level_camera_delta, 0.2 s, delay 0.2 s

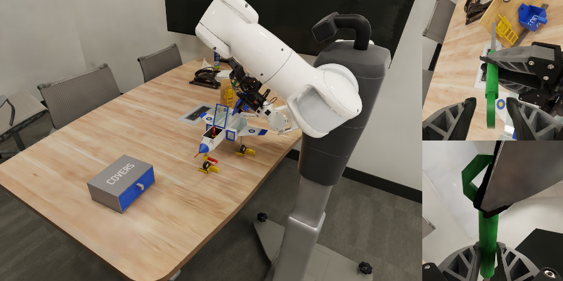R 103 458 1116, -71 -44 55, 63 -74 22, 14. L 98 432 1048, -27 66 70, 77 59 -26, 32. Camera 744, 0 56 83, 100 0 0

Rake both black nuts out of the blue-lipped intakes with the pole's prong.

R500500500500500500486 L499503503500500500468
